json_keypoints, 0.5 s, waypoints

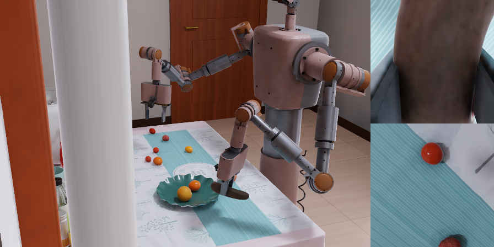R 502 -271 173, 7 7 -99, 71 -70 0, 78. L 413 356 110, 11 -14 -98, -77 -63 0, 28. Camera 989 1665 878, -29 -89 -35, -95 31 0
{"right": {"points": [493.7, -279.2, 292.7, 467.5, -236.0, 173.4, 537.0, -305.1, 173.4]}, "left": {"points": [399.4, 372.9, 228.2, 394.6, 340.8, 110.2, 431.8, 371.4, 110.2]}}

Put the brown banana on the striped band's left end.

{"right": {"points": [493.8, -278.3, 293.2, 467.8, -234.7, 174.0, 537.1, -303.6, 173.7]}, "left": {"points": [413.8, 458.5, 178.1, 409.9, 427.8, 60.0, 444.9, 456.6, 60.1]}}
